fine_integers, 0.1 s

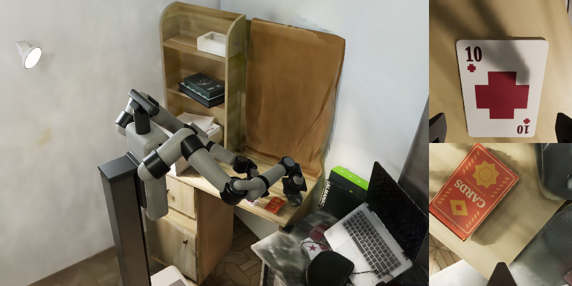R 505 -327 119, 8 32 -94, 87 -49 -10, 0. L 432 -152 31, 1 8 -100, -100 8 0, 72. Camera -560 -1251 1335, 48 67 -56, 82 -58 0
50498,-32654,11874,-24933,-14340,-3383,0,43233,-15163,3070,-20865,22638,846,7199

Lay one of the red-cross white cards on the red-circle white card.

50504,-32659,11879,-24938,-14330,-3385,0,43171,-15361,2464,-20895,22677,725,7272
